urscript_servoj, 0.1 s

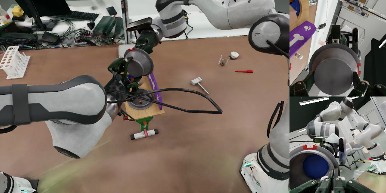R joints 7 42 31 -83 62 76 -92, 345 3 382, -85 52 6, 44 78 -45, 4. L joints -20 -22 -54 -141 114 141 98, 281 -10 407, 86 -51 -6, 27 36 89, 75. Camera -202 3 857, 62 -6 -79, -10 -99 0
servoj([0.1216, 0.7275, 0.5460, -1.4544, 1.0889, 1.3214, -1.6002]) # right
rq_move(243) # right
servoj([-0.3415, -0.3876, -0.9449, -2.4584, 1.9895, 2.4549, 1.7124]) # left
rq_move(37) # left

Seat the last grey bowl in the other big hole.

servoj([0.1215, 0.7294, 0.5472, -1.4531, 1.0883, 1.3222, -1.5950]) # right
rq_move(254) # right
servoj([-0.3445, -0.3865, -0.9446, -2.4580, 1.9873, 2.4527, 1.7145]) # left
rq_move(1) # left
